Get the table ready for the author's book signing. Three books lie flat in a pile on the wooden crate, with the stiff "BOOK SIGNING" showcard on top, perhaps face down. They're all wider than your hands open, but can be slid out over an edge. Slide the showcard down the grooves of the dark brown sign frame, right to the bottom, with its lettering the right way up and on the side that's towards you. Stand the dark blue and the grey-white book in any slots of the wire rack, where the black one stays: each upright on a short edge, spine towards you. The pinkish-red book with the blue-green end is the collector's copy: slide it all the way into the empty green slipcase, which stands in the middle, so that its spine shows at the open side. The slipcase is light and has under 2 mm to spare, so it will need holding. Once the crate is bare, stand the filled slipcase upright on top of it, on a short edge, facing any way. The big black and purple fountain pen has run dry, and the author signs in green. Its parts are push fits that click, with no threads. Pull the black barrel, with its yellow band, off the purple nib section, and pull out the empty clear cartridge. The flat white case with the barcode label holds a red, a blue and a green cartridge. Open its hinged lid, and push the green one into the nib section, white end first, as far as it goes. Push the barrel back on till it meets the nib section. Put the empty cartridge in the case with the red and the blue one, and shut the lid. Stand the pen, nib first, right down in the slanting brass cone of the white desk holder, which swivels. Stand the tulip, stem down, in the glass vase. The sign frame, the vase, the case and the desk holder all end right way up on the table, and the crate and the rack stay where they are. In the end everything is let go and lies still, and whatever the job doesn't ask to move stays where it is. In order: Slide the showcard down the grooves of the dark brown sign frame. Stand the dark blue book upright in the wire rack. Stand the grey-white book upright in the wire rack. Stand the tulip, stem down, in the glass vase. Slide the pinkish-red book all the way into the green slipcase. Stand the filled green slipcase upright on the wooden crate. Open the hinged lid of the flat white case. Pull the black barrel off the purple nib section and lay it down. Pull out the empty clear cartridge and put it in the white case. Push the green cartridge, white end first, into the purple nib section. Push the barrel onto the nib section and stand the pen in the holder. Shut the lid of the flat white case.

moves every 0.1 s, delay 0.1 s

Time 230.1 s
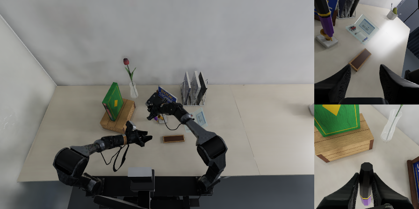C558 R488714375447573542551488585022 L493722335586541530549448430049

R480505508518481483490 L497503499
R488500506511489491490 L498503499
R495496505507495496490 L499502498
R498494504504498499490
R499494504503499500490
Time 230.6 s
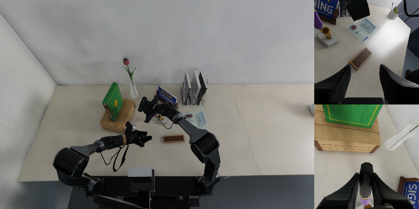C558 R483717376450575543533471590022 L493723334586541530549448430049

R499494504503500500490
R499495504
R499496503
R500497502
R500498501
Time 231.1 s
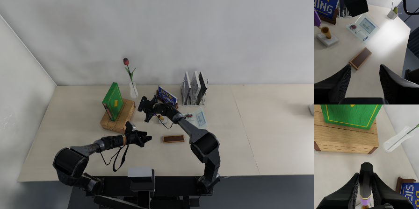C558 R483716377450574545533469589022 L493723334586541529549448430049

hold
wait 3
R500500500500500499490
hold
R502502501499501497490
R503505500498501496490
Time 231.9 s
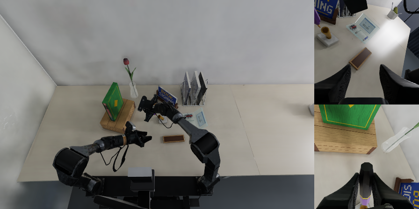C558 R483715378450574546533467588022 L493723334586541529549448430049

R506509500498501496490
R508513499498500497490
R508515498498500498490
R509517498498499498490
R510517500
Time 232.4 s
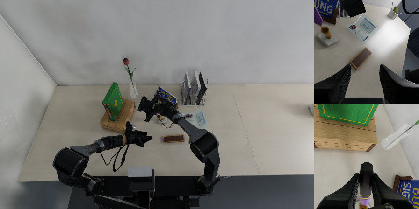C558 R485718377453576545532467589022 L493723334586541529549448430049

R511516501
R511516502
R511515501
R508511501
R507510501
